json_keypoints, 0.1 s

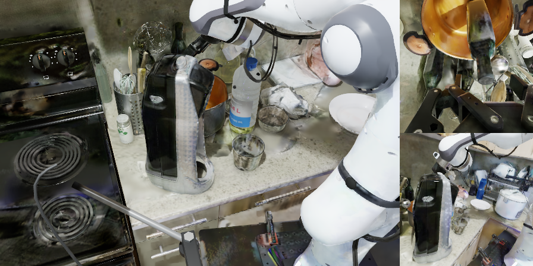R 594 255 286, 38 39 -84, -72 70 0, 78. Camera -357 369 888, 71 -10 -70, -14 -99 1
{"arm": {"points": [548.1, 207.9, 386.7, 629.6, 220.8, 286.6, 558.9, 289.3, 286.3]}}

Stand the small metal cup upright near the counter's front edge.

{"arm": {"points": [517.7, 187.8, 409.4, 592.6, 197.3, 305.1, 527.7, 264.3, 306.3]}}
